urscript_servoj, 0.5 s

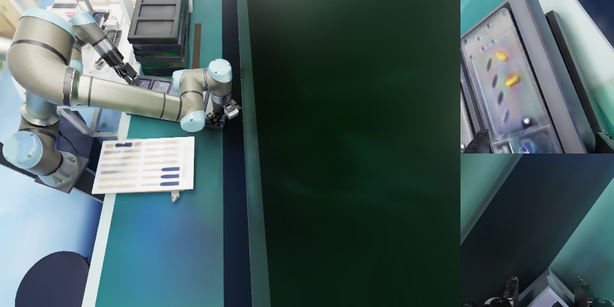R joints 24 -54 81 -118 -90 -119, 411 -834 35, 0 0 -100, -81 59 0, 50. L joints 35 -48 83 -146 -116 -42, 468 -384 50, -17 -52 -84, 24 80 -55, 88. Camera -120 -1033 915, 40 12 -91, 31 -95 1
servoj([0.4248, -0.9397, 1.4119, -2.0617, -1.5683, -2.0733]) # right
rq_move(109) # right
servoj([0.6169, -0.8452, 1.4407, -2.5541, -2.0273, -0.7406]) # left
rq_move(0) # left

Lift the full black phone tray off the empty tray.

servoj([0.4081, -0.8923, 1.3250, -2.0133, -1.5634, -2.1288]) # right
rq_move(212) # right
servoj([0.5907, -0.8309, 1.4376, -2.6263, -2.0716, -0.7689]) # left
